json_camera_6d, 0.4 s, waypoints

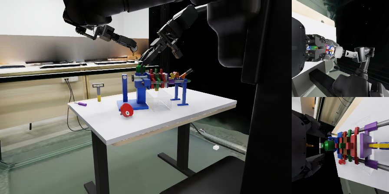R -30 -163 965, -69 73 3, 22 26 -94, 68. L -65 -256 938, 86 30 41, 39 14 -91, 12. Camera 313, 0 -96 -26
{"right": {"position": [-0.030, -0.163, 0.965], "rotation": [0.692, 0.638, 0.338, 0.224, 0.256, -0.940], "gripper": 0.068}, "left": {"position": [-0.065, -0.256, 0.938], "rotation": [0.328, -0.945, -0.007, 0.385, 0.140, -0.912], "gripper": 0.012}}

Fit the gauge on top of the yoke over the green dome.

{"right": {"position": [-0.031, -0.163, 0.965], "rotation": [0.690, 0.639, 0.340, 0.225, 0.256, -0.940], "gripper": 0.061}, "left": {"position": [-0.049, -0.255, 0.938], "rotation": [0.287, -0.951, -0.113, 0.301, 0.202, -0.932], "gripper": 0.000}}
